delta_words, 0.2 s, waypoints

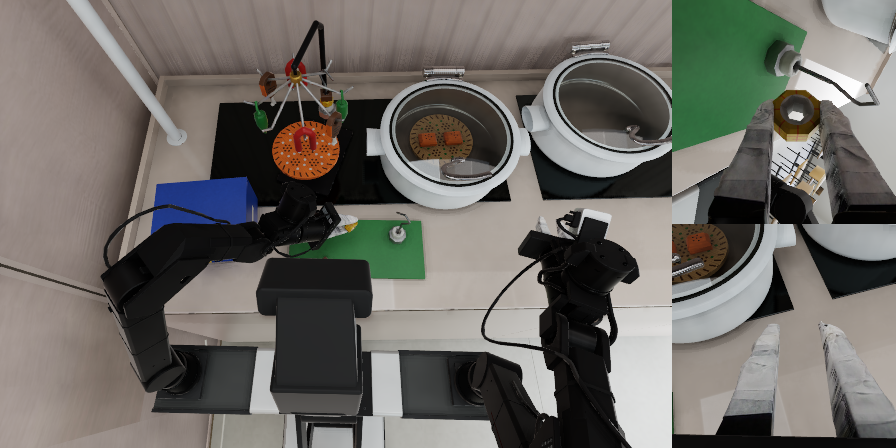R 380 603 242, 27 42 87, 96 0 -29, 28. L 15 733 293, 75 58 31, 49 -81 33, 27. Camera 844, -1 93 37, 100 1 0

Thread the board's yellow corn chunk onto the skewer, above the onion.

R up 1 tipaway 0 close 1 L right 12 up 2 away 7 tipnear 7 ccw 1 tipright 7 close 11
